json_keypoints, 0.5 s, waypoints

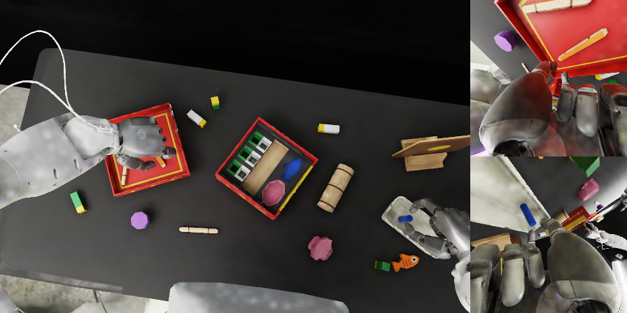R 370 -345 71, 12 48 -87, -97 23 -1, 25, tips -48 -77 195, -45 -109 195, -26 -77 96, -8 -80 90, 10 -87 79. L 397 255 75, -9 -10 -99, 70 -71 0, 20, tips -45 81 192, -44 109 192, -25 79 99, -6 81 93, 14 87 84. Camera 257 46 1030, 19 3 -98, 18 -98 0
{"right": {"points": [356.0, -402.5, 174.6, 392.2, -349.7, 70.7, 348.4, -339.5, 70.3], "thumb": [-48.3, -77.4, 195.2], "index": [-44.6, -109.1, 195.0], "middle": [-26.5, -77.1, 95.6], "ring": [-8.4, -80.2, 90.2], "little": [9.8, -86.6, 79.1]}, "left": {"points": [408.2, 266.0, 193.9, 411.3, 240.3, 75.0, 383.1, 268.9, 74.9], "thumb": [-45.0, 80.8, 191.9], "index": [-43.9, 108.6, 192.2], "middle": [-24.7, 79.2, 98.6], "ring": [-5.5, 81.1, 93.1], "little": [13.8, 86.8, 83.6]}}

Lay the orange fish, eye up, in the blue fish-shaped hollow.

{"right": {"points": [356.2, -403.4, 231.0, 393.4, -351.0, 127.0, 348.0, -340.3, 126.7], "ring": [-8.3, -80.2, 90.3]}, "left": {"points": [408.1, 266.0, 193.7, 411.7, 239.7, 74.8, 382.3, 269.5, 74.7], "thumb": [-44.9, 81.0, 191.8], "index": [-43.7, 107.9, 192.0]}}
